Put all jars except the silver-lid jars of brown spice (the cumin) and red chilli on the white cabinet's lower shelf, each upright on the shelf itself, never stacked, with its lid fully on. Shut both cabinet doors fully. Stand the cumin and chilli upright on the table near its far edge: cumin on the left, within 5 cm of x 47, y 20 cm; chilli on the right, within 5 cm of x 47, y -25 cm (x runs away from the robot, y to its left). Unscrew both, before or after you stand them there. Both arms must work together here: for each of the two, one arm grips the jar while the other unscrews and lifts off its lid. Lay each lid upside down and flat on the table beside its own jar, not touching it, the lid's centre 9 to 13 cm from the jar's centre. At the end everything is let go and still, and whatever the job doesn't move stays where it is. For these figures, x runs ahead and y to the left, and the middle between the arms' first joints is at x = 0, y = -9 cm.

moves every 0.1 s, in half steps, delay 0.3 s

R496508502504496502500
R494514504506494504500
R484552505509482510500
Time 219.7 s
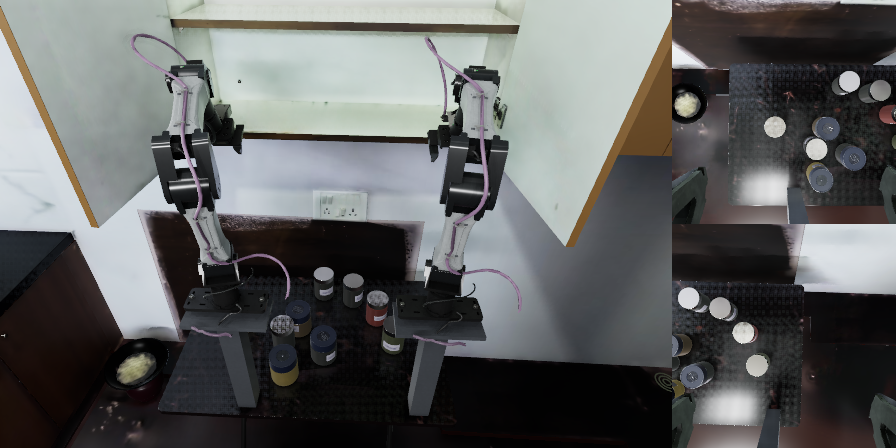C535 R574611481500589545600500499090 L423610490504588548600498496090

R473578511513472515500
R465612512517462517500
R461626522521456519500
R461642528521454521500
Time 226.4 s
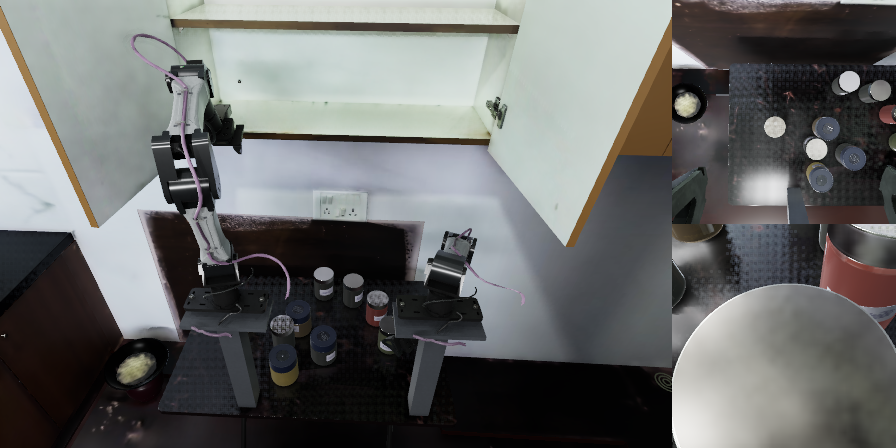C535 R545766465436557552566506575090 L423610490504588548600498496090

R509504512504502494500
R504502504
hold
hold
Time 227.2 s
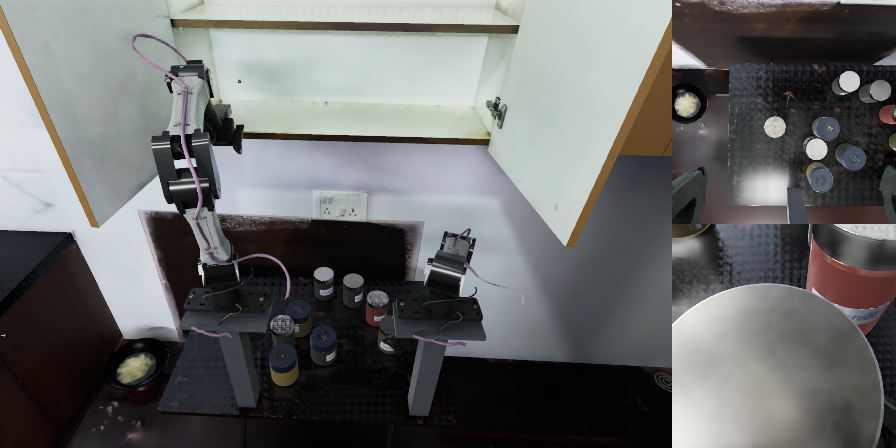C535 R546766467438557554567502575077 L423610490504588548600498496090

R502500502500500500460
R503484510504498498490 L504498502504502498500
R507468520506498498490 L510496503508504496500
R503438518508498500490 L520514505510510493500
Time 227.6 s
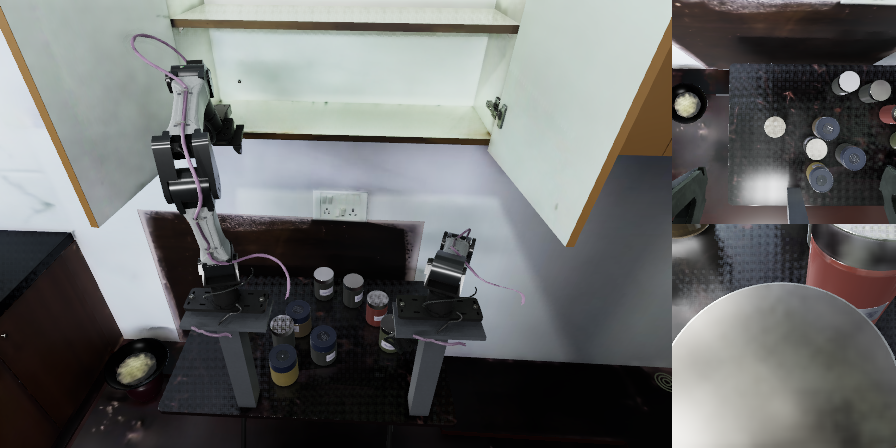C535 R547766467439558554567502574077 L423610490504588548600498496090

R499408518508496502490 L532530506513516489500
R493370522510492505490 L546552510515522485500
R489348525510490505490 L555564519519526483500
R484326535512486505490 L563574527521530483500
R480316541512484505490 L568576532525532481500
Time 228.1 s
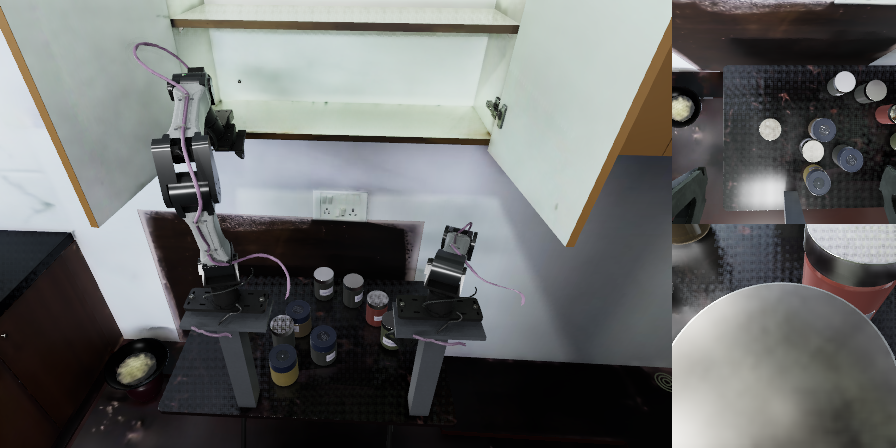C535 R547755467439560552567503574077 L427619489510587549599493492090

R476312547512484507490 L570576538525532483500
R472314547508484508490 L570576540525530485500
R468322544504488508490 L568584546520524491500
R464326540499490510490 L564596547514520495500
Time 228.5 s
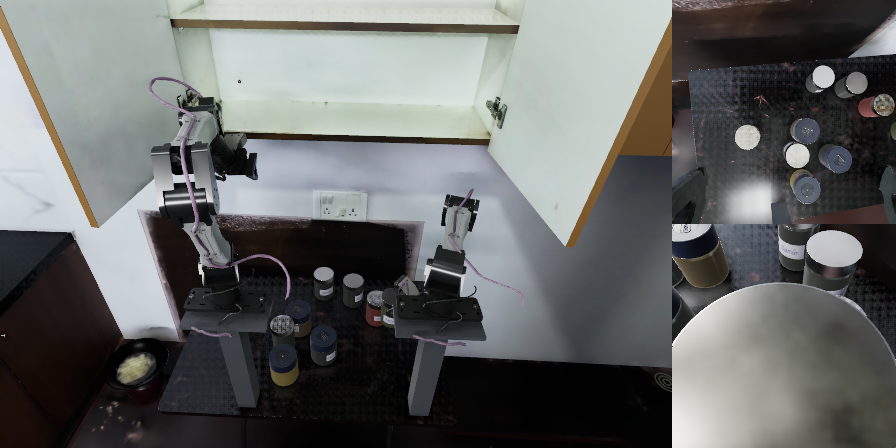C535 R545727475437558551561496579077 L436637490524584549597485479090

R460332532493496510490 L566596549512514497500
R457338524489500511490 L566592549514510497500
R455338516485504513490 L568580550518506499500
R453338510483508513490 L567574552518504499500
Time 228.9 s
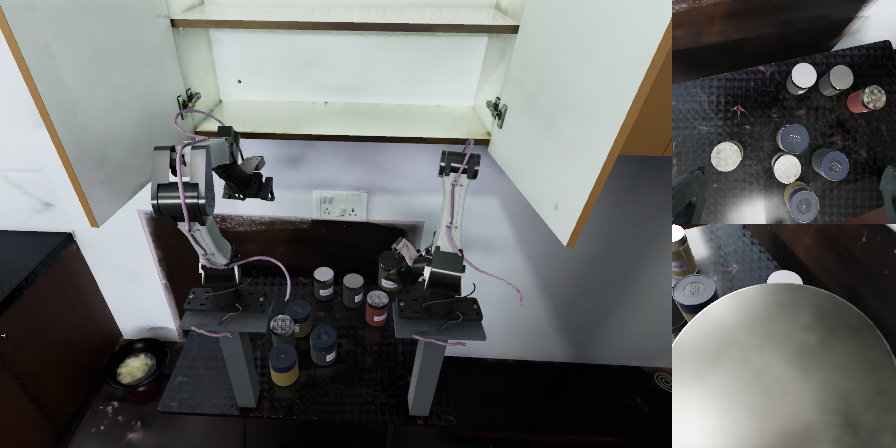C535 R542700485435555553557488582077 L445654493531583546593483468090

R454330508481514513490 L569574554520502499500
R455324510483518513490 L569576554520500499500
R458320508483522513490 L570576550520498499500
R462322504485524511490 L572574550522496497500
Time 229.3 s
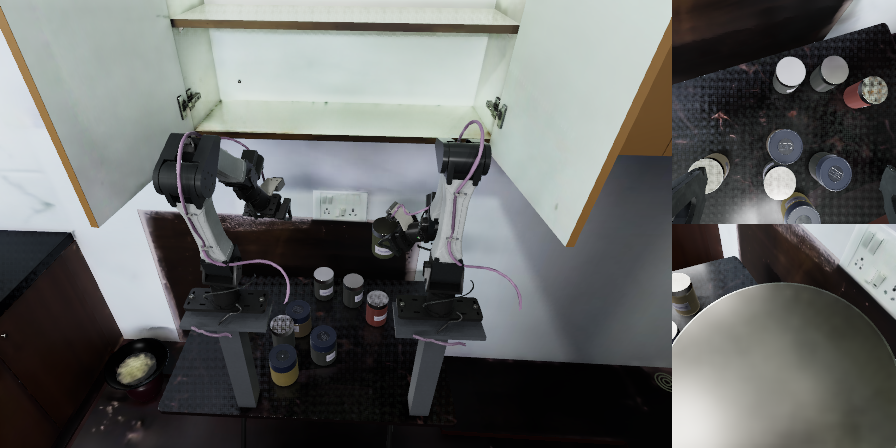C535 R535672490435552555558488580077 L457670496533583545591485461090

R464320500485524511490 L572572550524496495500
R466316496490524509490 L572574548524496493500
R468310494493524510490 L575570552528496491500
R470304492497524510490 L579564558533498490500
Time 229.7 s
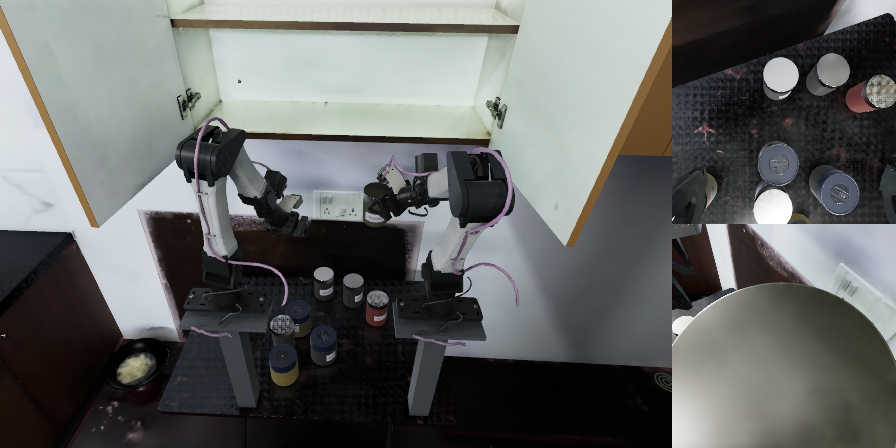C535 R526640492438552559565493575077 L470689499533582546589488456090

R474302491499524510490 L581562558535498488500
R476298493502524508490 L585558562537498486500
R476306501502526508490 L585560558537498484500
R478318509500528508490 L584564550537498484500
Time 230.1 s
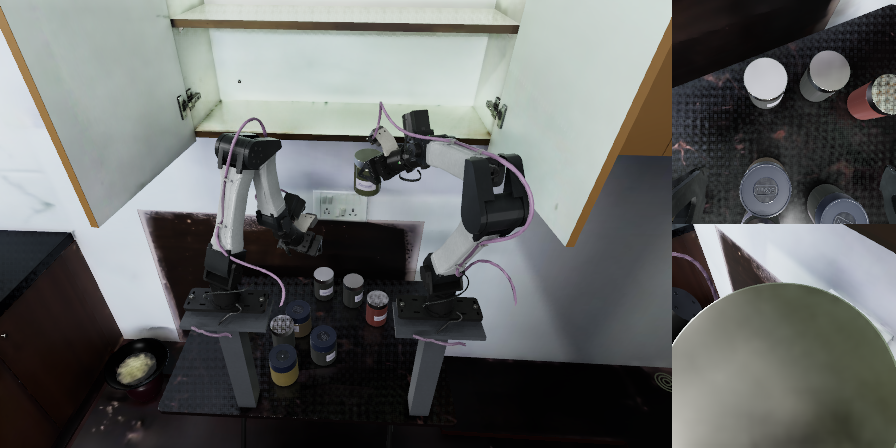C535 R520615492442553562571496570077 L479705500534581548588491454090

R485348517500532508490 L580566544537496486500
R491370524502534508490 L578566540537496486500
R496400534504534508490 L576568538539496486500
R498416544505536510490 L572570536537496486500
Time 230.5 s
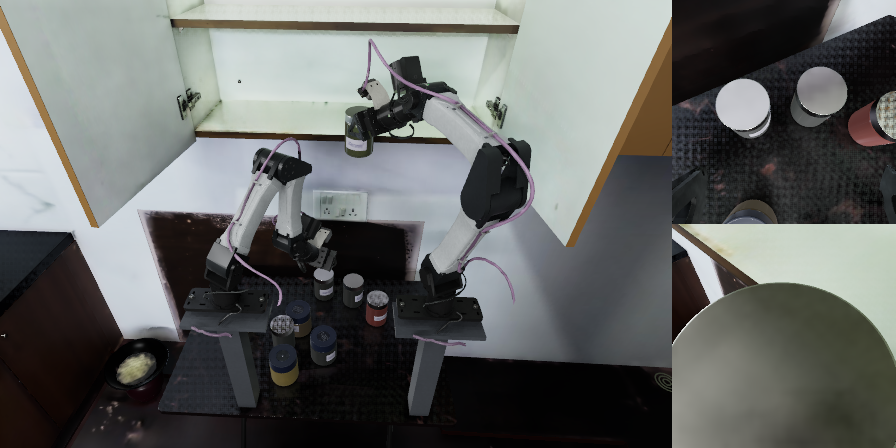C535 R513586494448553567578498562077 L492723504538572558586494450090

R497432564507538510490 L564576531535494486500
R494436576511540513490 L559578527533494488500
R489448598513540513490 L545570524527494489500
R488460612513540513490 L531562520520494491500
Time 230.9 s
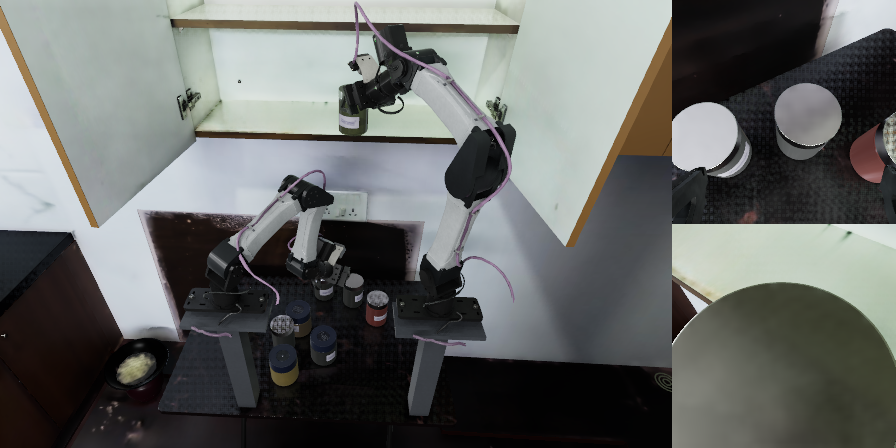C535 R510580502459557571586500550077 L504739508542560567585498448090

R486476609514534509490 L515548517512494497500
R487488601512526507490 L507542514506494500500
R492490574510518507490 L503524510504496500500
R495484554510512507490 L504516508502498498500
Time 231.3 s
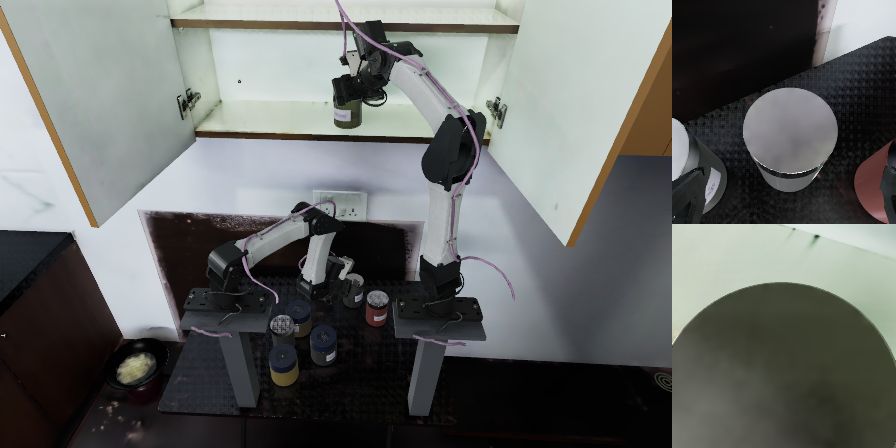C535 R506583518470559575593500537077 L510749510544553573586500448090

R501462528514508509490 L498512502
R507460514514506507490 L494514498
R510460509514506507490 L492514494
R512460509514506507490 L492514494
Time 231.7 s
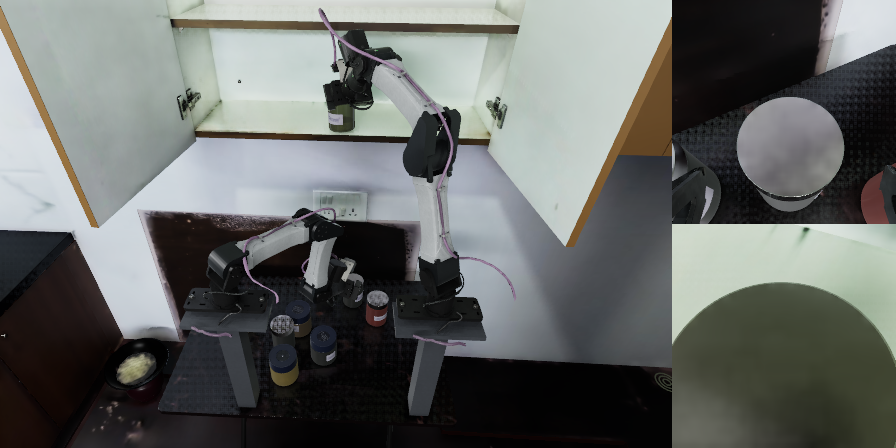C535 R503589527475562574594499533077 L511750512544551574586500449090

R512460509514506507490 L492514494
R510460509514506507490 L492514496
R510460507512506507490 L494512496
R506462506512504507490 L498506498
